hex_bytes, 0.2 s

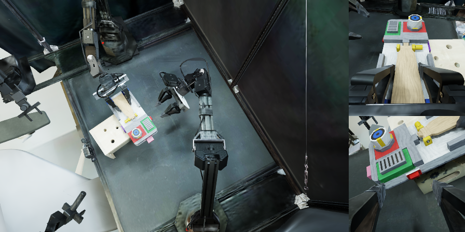R -57 854 295, -78 38 -49, -36 37 86, 54. L -204 873 317, 49 52 -70, -82 -1 -58, 41. Camera 1037, 0 95 30, 100 0 0

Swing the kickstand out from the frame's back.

7D48557F080789E9AA1D1800800800800800800FFF
